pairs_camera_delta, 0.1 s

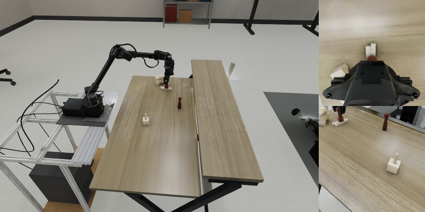R 43 -149 1154, -1 77 63, -16 63 -76, 27. Camera 671, -1 -78 -63

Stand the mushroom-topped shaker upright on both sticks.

position x=-1 y=+1 z=+1 rotation rx=+0.3 ry=-0.1 rz=-0.2 grip=-27
